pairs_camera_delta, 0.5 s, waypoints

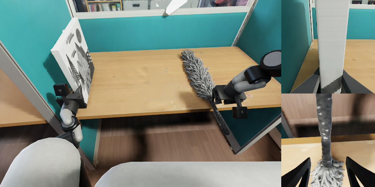R 349 39 616, -2 51 86, -100 2 -3, 54. L -278 -25 613, -3 -76 65, 100 -4 0, 22. Base. Camera 544, 0 -69 -72

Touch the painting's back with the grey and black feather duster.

R: position x=+4 y=-15 z=-19 rotation rx=+0.1 ry=+0.5 rz=-0.9 grip=+1 | L: position x=-26 y=+7 z=+17 rotation rx=-0.1 ry=+8.1 rz=-9.8 grip=-22
